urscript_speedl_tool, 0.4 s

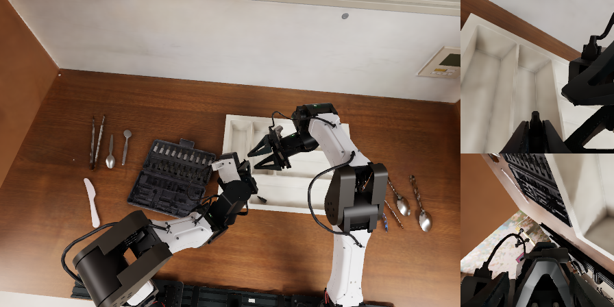R 83 702 309, -88 40 -25, 47 74 -47, 44. L 58 720 301, 33 35 88, 83 -55 -10, 11. Camera 845, 2 90 43, 100 -2 0

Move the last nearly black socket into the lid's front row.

speedl(in_tool([-0.015, 0.038, -0.012, -0.45, 0.01, -0.52]), a=5) # right
rq_move(171) # right
speedl(in_tool([0.052, -0.118, -0.018, 0.19, -0.47, 0.20]), a=5) # left
rq_move(242) # left
